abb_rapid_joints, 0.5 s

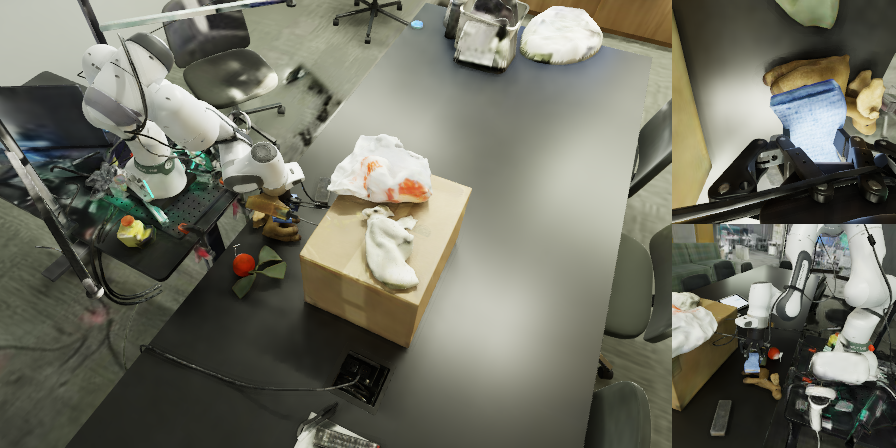R joints -41 35 42 -147 -45 167 -58, 390 142 129, -6 24 -97, -99 -15 2, 51. Camera 1049 -654 1341, -31 53 -79, 86 50 0
MoveAbsJ [-41.1,34.8,41.6,-147.2,-45.2,166.9,-58.5], vmax, fine, tool0;
g_MoveTo 51.5;

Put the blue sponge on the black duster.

MoveAbsJ [-24.5,36.0,35.8,-142.7,-46.5,170.1,-46.6], vmax, fine, tool0;
g_MoveTo 11.6;
